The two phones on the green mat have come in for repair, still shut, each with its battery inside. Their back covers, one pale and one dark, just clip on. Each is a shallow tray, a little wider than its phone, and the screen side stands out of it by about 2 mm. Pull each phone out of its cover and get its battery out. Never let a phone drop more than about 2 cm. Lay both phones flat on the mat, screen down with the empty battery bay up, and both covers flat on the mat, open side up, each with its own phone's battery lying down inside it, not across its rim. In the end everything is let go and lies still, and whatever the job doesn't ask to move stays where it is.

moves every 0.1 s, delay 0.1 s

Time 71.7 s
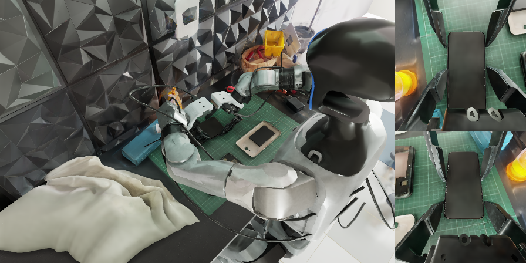C551 R514662387439571464449500586076e583613390 L504661382549581531553501415069e493611323

hold
L500498500
L500497500
L500494500
L500492500
L500489500
L501486501
R501500502 L501487502
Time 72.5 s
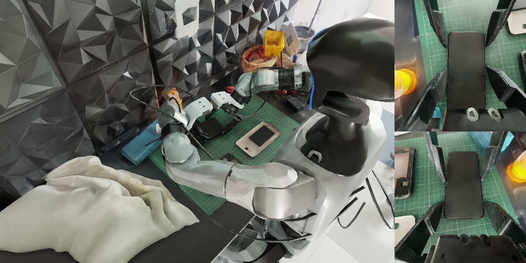C551 R513662386439570463448500586076e583613390 L504661381548582530553500415069e493610323

R502501502 L501489502
R501500502 L500491503
L501492504
L501492504
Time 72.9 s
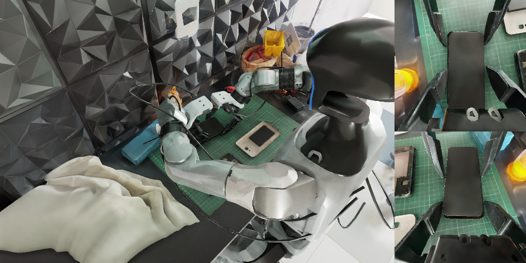C551 R514662387440571463448500586076e583613390 L504660380548583529552500415069e492609323

L501493504
L502494503
L501495503
L500496502
